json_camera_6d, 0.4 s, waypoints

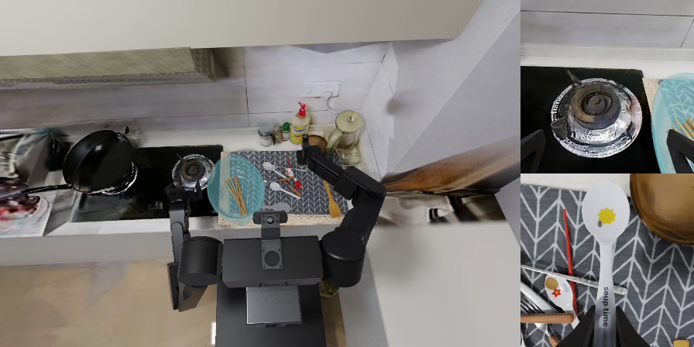R 216 -63 1398, -5 18 98, 99 -9 6, 15. L -321 43 1238, -3 -64 77, 100 -7 -2, 99. Camera 1298, -2 -48 -88
{"right": {"position": [0.216, -0.063, 1.398], "rotation": [-0.099, -0.980, 0.174, 0.994, -0.089, 0.063], "gripper": 0.015}, "left": {"position": [-0.321, 0.043, 1.238], "rotation": [-0.064, -0.769, -0.636, 0.997, -0.068, -0.018], "gripper": 0.099}}

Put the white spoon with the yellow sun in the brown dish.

{"right": {"position": [0.249, -0.100, 1.422], "rotation": [0.185, -0.960, 0.209, 0.981, 0.167, -0.104], "gripper": 0.000}, "left": {"position": [-0.321, 0.042, 1.239], "rotation": [-0.065, -0.769, -0.636, 0.997, -0.069, -0.019], "gripper": 0.099}}
